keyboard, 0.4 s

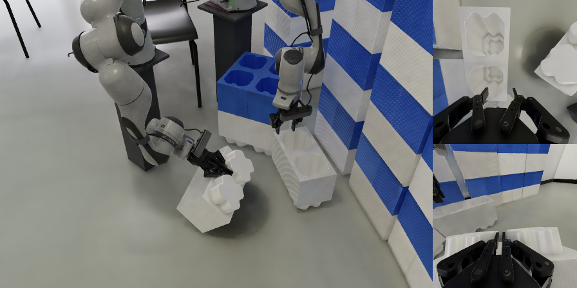R 5 1139 1103, 84 47 -28, -35 6 -94, 12. L 240 1085 1286, 0 100 4, -97 1 -26, 63. Camera 1353, -2 67 75, 100 4 0

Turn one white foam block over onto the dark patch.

R> a3 f8 w1 z40
